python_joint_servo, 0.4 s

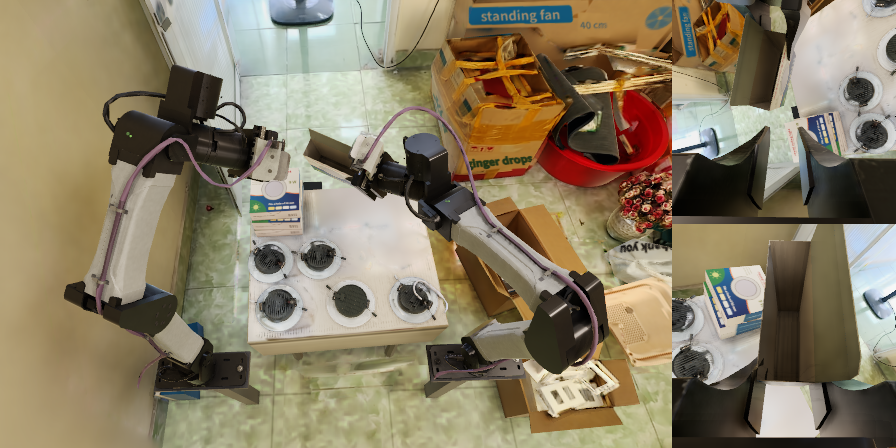R joints 30 77 62 -2 -25 -31, 345 -48 271, 54 80 -26, 82 -43 39, 38. L joints -25 94 129 -84 38 80, 287 89 388, 20 -78 -59, -80 22 -56, 27. Camera -165 -12 962, 49 1 -87, -3 -100 -2
right.servo_j([0.519, 1.343, 1.086, -0.034, -0.440, -0.536])
right.gripper.move(0.038)
left.servo_j([-0.444, 1.648, 2.247, -1.459, 0.666, 1.389])
left.gripper.move(0.027)

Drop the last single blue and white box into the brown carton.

right.servo_j([0.498, 1.219, 0.993, -0.102, 0.081, -0.291])
right.gripper.move(0.034)
left.servo_j([-0.442, 1.648, 2.247, -1.459, 0.666, 1.390])
